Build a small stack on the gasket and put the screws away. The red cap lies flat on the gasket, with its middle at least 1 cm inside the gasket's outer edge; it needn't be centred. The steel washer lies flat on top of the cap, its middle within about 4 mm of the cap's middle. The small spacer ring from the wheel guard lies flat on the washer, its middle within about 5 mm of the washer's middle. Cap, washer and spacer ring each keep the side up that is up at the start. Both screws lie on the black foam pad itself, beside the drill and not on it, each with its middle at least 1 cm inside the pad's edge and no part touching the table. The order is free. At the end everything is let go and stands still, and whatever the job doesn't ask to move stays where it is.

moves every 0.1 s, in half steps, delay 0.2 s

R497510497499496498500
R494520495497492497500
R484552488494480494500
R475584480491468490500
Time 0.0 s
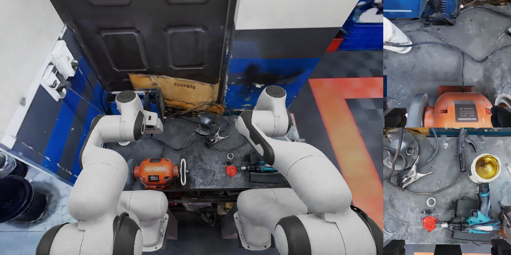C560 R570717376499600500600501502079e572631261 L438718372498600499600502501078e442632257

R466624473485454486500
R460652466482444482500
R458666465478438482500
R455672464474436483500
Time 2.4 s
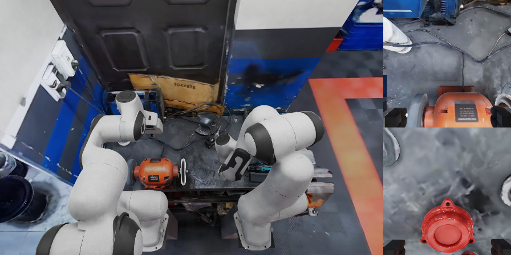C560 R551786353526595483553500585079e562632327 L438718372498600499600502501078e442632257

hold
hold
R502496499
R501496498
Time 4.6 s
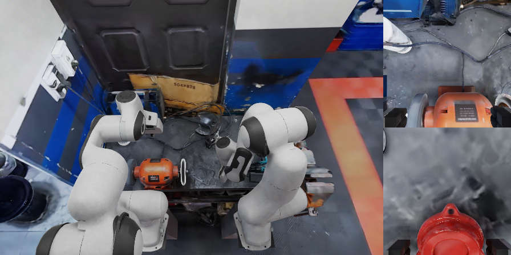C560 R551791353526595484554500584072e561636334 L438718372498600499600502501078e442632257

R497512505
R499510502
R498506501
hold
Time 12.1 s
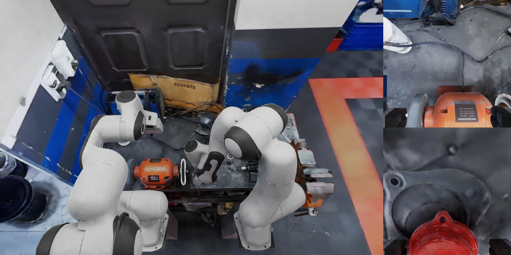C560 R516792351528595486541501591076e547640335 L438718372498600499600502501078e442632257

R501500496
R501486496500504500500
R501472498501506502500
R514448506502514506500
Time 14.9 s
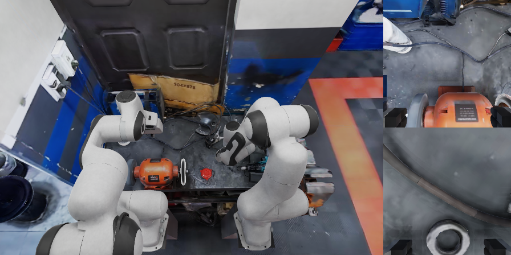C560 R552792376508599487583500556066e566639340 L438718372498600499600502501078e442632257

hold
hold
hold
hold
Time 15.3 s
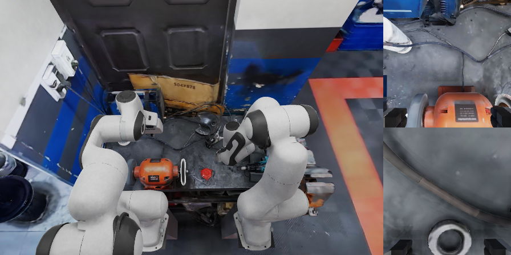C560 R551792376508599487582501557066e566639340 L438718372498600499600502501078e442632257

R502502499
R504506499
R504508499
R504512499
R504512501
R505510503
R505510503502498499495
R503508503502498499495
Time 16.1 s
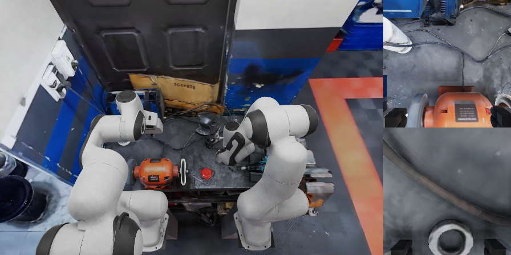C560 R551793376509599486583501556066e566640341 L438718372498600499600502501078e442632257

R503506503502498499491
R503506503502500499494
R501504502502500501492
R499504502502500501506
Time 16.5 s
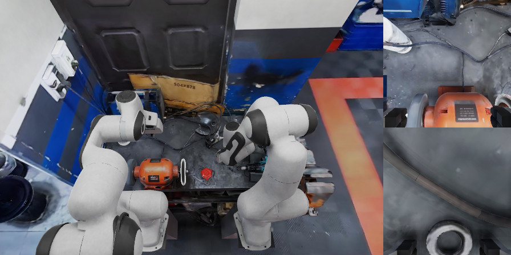C560 R552793376509599486582501557044e566640341 L438718372498600499600502501078e442632257

R496502499
hold
hold
R500498500502500499495
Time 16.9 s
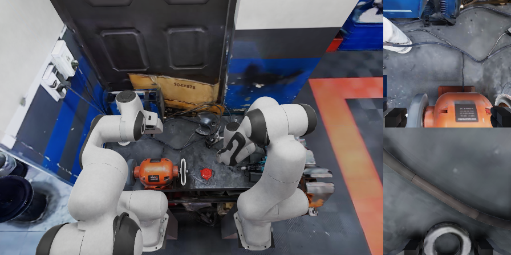C560 R552794376508599486582501557048e565641342 L438718372498600499600502501078e442632257

R500498500502500499495
R498498499500500500491
R499498498500502500491
R499498498500502500495
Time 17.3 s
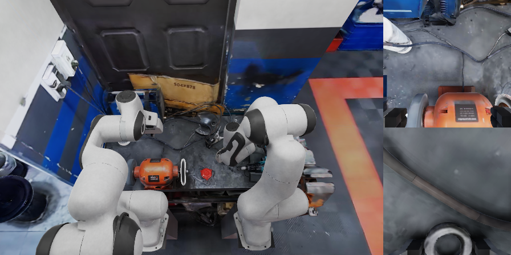C560 R552794376509599487582500557043e565641342 L438718372498600499600502501078e442632257

R499498498500502500495
R496488493500498500495
R493480490500494500506
R475454474500484500500
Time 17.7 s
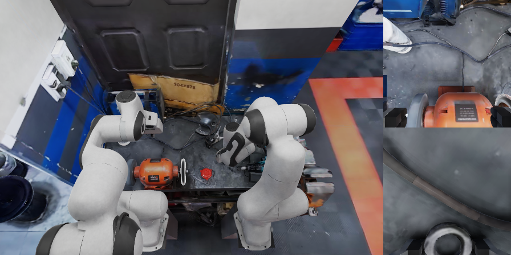C560 R552794376509599487582500557043e565641342 L438718372498600499600502501078e442632257

R460430460500474500500
R432416435500462500500
R415406413501454498500
R402418398501452498500
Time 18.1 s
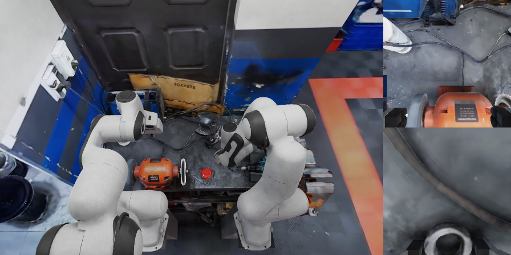C560 R545791374508599488577501564043e563638338 L438718372498600499600502501078e442632257

R397434389501450496500
R406462397501454496500
R417484408499456496500
R443508432499466496500
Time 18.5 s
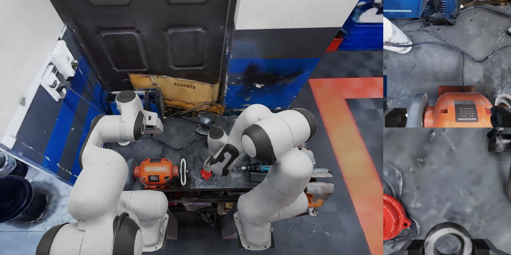C560 R527782360511599491558501581043e559633327 L438718372498600499600502501078e442632257

R462524451499472496500
R482530470499480496500
R491534484497486497500
R497526497498494499500
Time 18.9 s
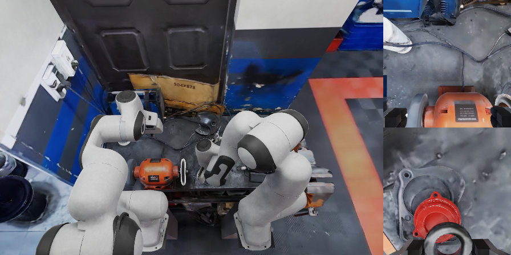C560 R518783350513599494544499590043e554632324 L438718372498600499600502501078e442632257

R497518505
R498510507
R500506506
R500504506
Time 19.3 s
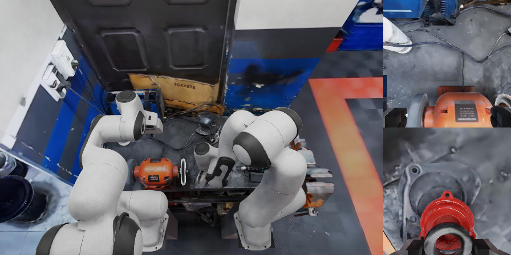C560 R518786349514599494542500591043e552634327 L438718372498600499600502501078e442632257

R500504506
R499502504
R499502502
hold
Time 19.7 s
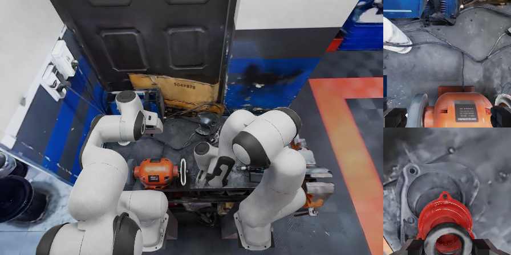C560 R518786349514599494542500591043e552634327 L438718372498600499600502501078e442632257

hold
hold
hold
hold
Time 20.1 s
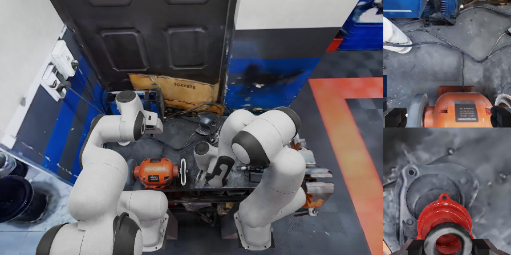C560 R518787349514599494542500591043e551635328 L438718372498600499600502501078e442632257

R496502499
R494506500
R491508499
R491508499
R494506500
R496504499
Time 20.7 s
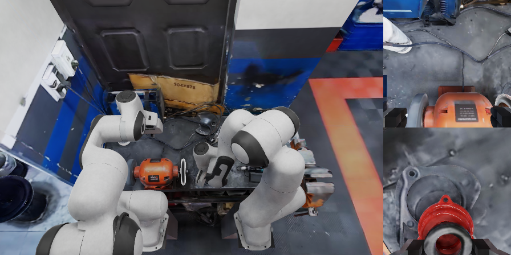C560 R517787349514599494541500591043e551635328 L438718372498600499600502501078e442632257

hold
hold
hold
hold
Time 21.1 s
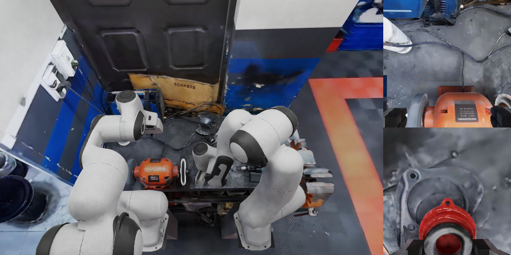C560 R516788349514599494541500591043e550636329 L438718372498600499600502501078e442632257

R500500500500500500519
R500500500500500500519
R500500500500500500514
hold
hold
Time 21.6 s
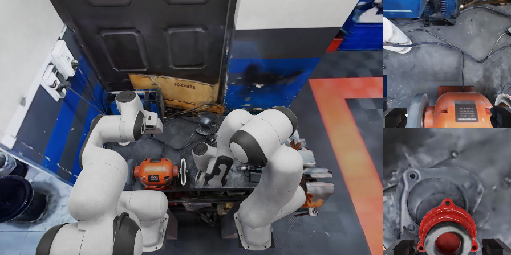C560 R516788349514599494541500591062e550636329 L438718372498600499600502501078e442632257

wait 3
R500496500
R500492500
R500484500
R500476500
R502468506501500504500
R505460511502500508500
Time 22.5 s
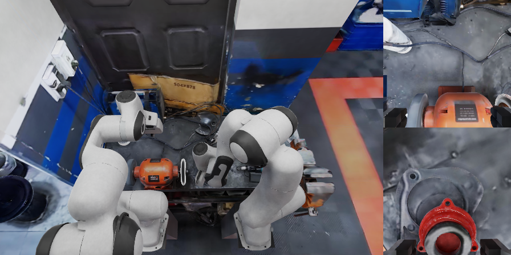C560 R516788349514599494541500591059e551635329 L438718372498600499600502501078e442632257

R517446536508498519500
R530434558515498527500
R548436590520498538495
R565442610524500543495
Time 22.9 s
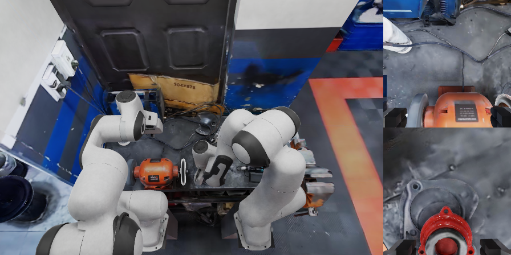C560 R513784353506600495541502591059e554634328 L438718372498600499600502501078e442632257

R574456626526500544491
R574470632526500544500
R568484634526500544500
R556498635522498545500
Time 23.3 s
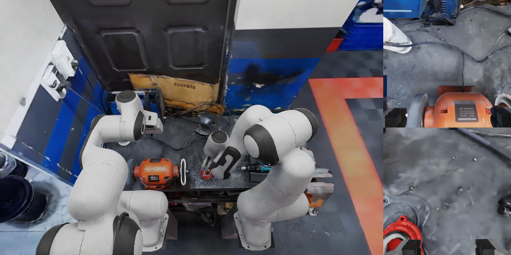C560 R521776373484598509541499591048e566634330 L438718372498600499600502501078e442632257

R543506641521496548500
R538512651522496550500
R534512659522496552500
R531514662525496553500
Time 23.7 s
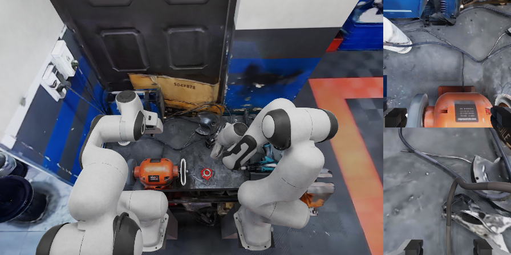C560 R531775392464591521542496591047e585642339 L438718372498600499600502501078e442632257

R520516655522500550500
R510518648519502547500
R493526621511506534500
R479530601506508525500
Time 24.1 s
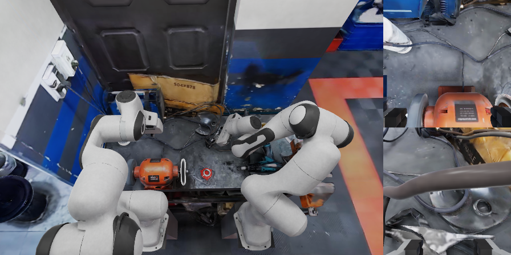C560 R537777413446579530544497590047e610660348 L438718372498600499600502501078e442632257

R474524571501506516500
R473516548500504508500
R482502531
R492494521
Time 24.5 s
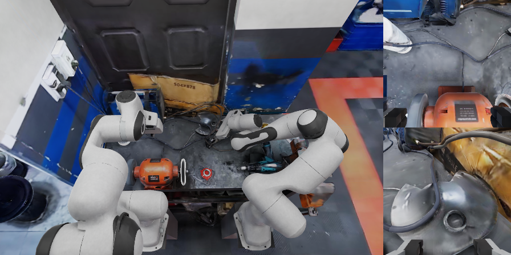C560 R534783424438571533549502587047e620677352 L438718372498600499600502501078e442632257

R501490516
R506488513
R506490513
R505490511
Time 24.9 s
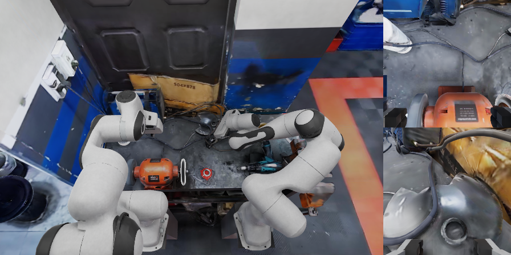C560 R533784425437571533549502587047e619679353 L438718372498600499600502501078e442632257

R505490509
R502490506
R501490502
R502492499
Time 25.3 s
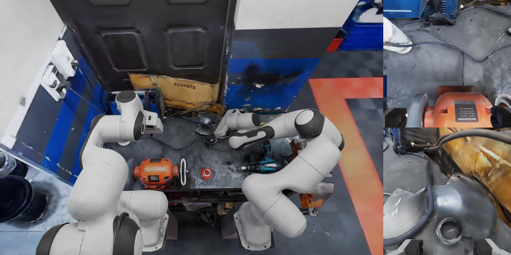C560 R533783427438570534550503586047e619679353 L438718372498600499600502501078e442632257

R503496497
R505498496
R505498496
R503498495
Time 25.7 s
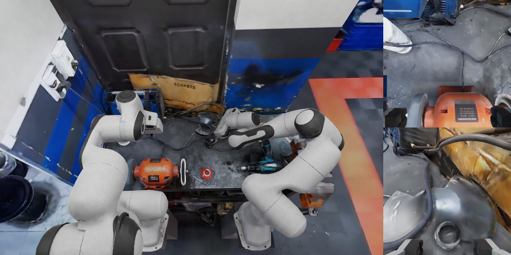C560 R533783427438571534550501587047e619679353 L438718372498600499600502501078e442632257

R500500494
R500500494
R500500494
R500500494
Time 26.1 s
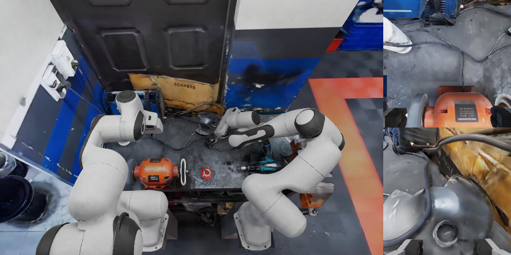C560 R534782428439571534549501587047e619678353 L438718372498600499600502501078e442632257

R501500496
hold
hold
hold
